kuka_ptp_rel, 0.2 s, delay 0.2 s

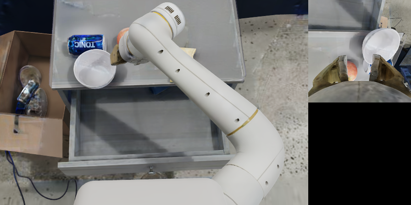R joints 4 17 38 60 -6 83 -143, 591 24 114, 21 32 -92, -7 95 31, 53. Camera 64 -11 1083, 37 -4 -93, -10 -100 0

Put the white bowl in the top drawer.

PTP_REL {A1 2.77, A2 -0.65, A3 -3.70, A4 0.75, A5 1.60, A6 -0.10, A7 -1.04}
GRIP(51.5)
